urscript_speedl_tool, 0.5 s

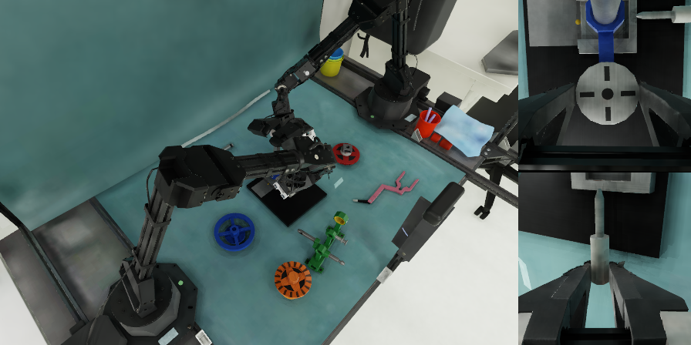R 109 785 648, 23 87 -44, -58 48 66, 11. L 89 760 538, -26 91 33, 77 -2 64, 48. Camera 824, 0 80 60, 100 0 0

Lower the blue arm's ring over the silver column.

speedl(in_tool([0.000, 0.000, 0.000, 0.00, 0.00, 0.00]), a=5) # right
rq_move(255) # right
speedl(in_tool([0.000, -0.001, 0.000, 0.00, 0.00, 0.00]), a=5) # left
rq_move(129) # left
